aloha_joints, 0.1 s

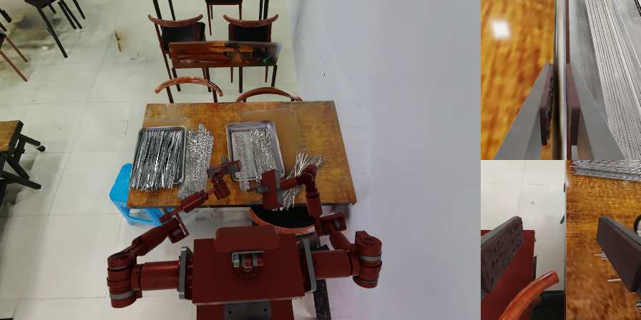R joints 136 -90 -102 -92 58 108 -47, 349 -46 139, 5 73 -68, 100 -2 6, 57. L joints -123 -105 152 -71 10 69 -76, 594 40 42, 67 -19 -72, 3 -96 29, 8. Camera -113 23 1287, 50 -3 -87, -6 -100 0
[-2.155, -1.826, 2.651, -1.232, 0.180, 1.213, -1.325, 0.08, 2.365, -1.573, -1.777, -1.599, 1.009, 1.877, -0.826, 0.61]

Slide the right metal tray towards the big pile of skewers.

[-2.142, -1.793, 2.657, -1.285, 0.182, 1.240, -1.316, 0.00, 2.365, -1.573, -1.777, -1.599, 1.009, 1.877, -0.826, 0.60]
